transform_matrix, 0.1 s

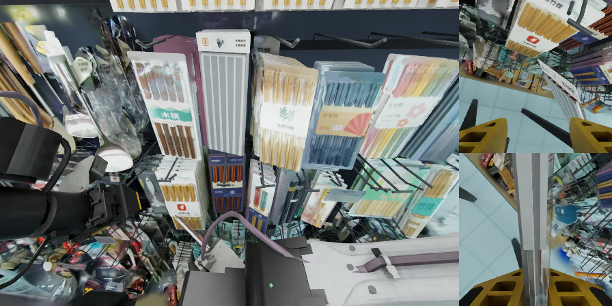R 69 -47 915, 40 8 -92, 73 -63 26, 9. L 139 190 1065, 56 -22 -80, 24 -88 41, 46. Camera -62 -26 1365, 79 3 -61, 2 -100 -1
right matrix: 0.560 0.728 0.396 0.069 0.769 -0.634 0.078 -0.047 0.308 0.260 -0.915 0.915; gripper: 0.009
left matrix: 0.793 0.243 0.559 0.139 0.425 -0.878 -0.221 0.190 0.437 0.413 -0.799 1.065; gripper: 0.046

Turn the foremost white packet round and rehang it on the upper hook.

right matrix: 0.636 0.577 0.513 0.066 0.681 -0.732 -0.020 -0.015 0.364 0.362 -0.858 0.923; gripper: 0.000
left matrix: 0.732 0.409 0.545 0.138 0.569 -0.806 -0.161 0.189 0.373 0.428 -0.823 1.073; gripper: 0.045
